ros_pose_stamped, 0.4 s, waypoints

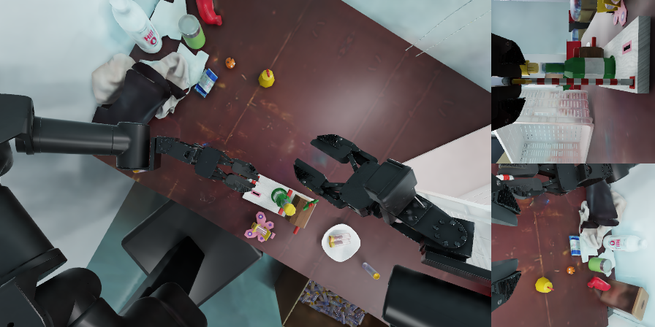R 505 139 322, -13 70 -70, 98 20 1, 42. L 367 149 175, 43 -89 -14, 90 44 0, 9. Camera 406 224 778, -4 -4 -100, 77 -63 0
right_pose: {position: {x: 0.5054, y: 0.1392, z: 0.3223}, orientation: {x: -0.584, y: -0.715, z: -0.247, w: 0.295}}
right_gripper: {position: 0.0416}
left_pose: {position: {x: 0.3668, y: 0.1487, z: 0.1747}, orientation: {x: 0.400, y: 0.641, z: -0.349, w: 0.554}}
left_gripper: {position: 0.0090}

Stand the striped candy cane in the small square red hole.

right_pose: {position: {x: 0.5051, y: 0.1393, z: 0.3222}, orientation: {x: -0.584, y: -0.715, z: -0.247, w: 0.295}}
right_gripper: {position: 0.0407}
left_pose: {position: {x: 0.3665, y: 0.1489, z: 0.1640}, orientation: {x: 0.400, y: 0.642, z: -0.348, w: 0.554}}
left_gripper: {position: 0.0000}
